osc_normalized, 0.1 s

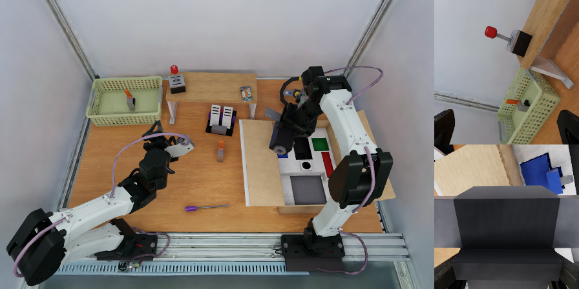R 332 -224 203, 9 30 -95, -33 -89 -31, 61. L 308 175 229, 99 1 -13, -12 -39 -92, 83. Camera -167 3 961, 50 0 -86, 0 -100 0

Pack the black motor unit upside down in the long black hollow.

[0.017, -0.066, -0.024, -0.039, -0.006, 0.068, 0.03, 0.035, 0.004, -0.002, -0.071, -0.002, 0.023, -0.81]
